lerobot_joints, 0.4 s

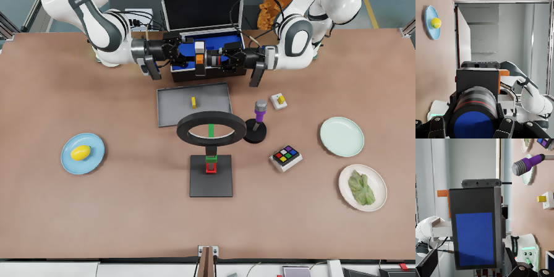R joints 29 -12 16 -157 131 110 -62, 258 -37 334, 2 100 2, 0 2 -100, 89. L joints -76 -7 34 -152 -126 114 66, 293 32 327, 1 -100 2, -3 2 100, 57. Camera 820 19 943, -33 -1 -94, 0 100 -1
{"right_j1.pos": 29.0, "right_j2.pos": -11.8, "right_j3.pos": 15.6, "right_j4.pos": -157.1, "right_j5.pos": 131.4, "right_j6.pos": 110.0, "right_j7.pos": -61.9, "right_grip.pos": 100, "left_j1.pos": -76.5, "left_j2.pos": -6.6, "left_j3.pos": 34.3, "left_j4.pos": -151.9, "left_j5.pos": -125.8, "left_j6.pos": 113.8, "left_j7.pos": 66.0, "left_grip.pos": 64}

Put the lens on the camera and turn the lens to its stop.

{"right_j1.pos": 30.0, "right_j2.pos": -7.3, "right_j3.pos": 17.5, "right_j4.pos": -152.7, "right_j5.pos": 134.8, "right_j6.pos": 113.4, "right_j7.pos": -64.5, "right_grip.pos": 100, "left_j1.pos": -76.5, "left_j2.pos": -6.6, "left_j3.pos": 34.3, "left_j4.pos": -151.9, "left_j5.pos": -125.8, "left_j6.pos": 113.8, "left_j7.pos": 66.0, "left_grip.pos": 19}
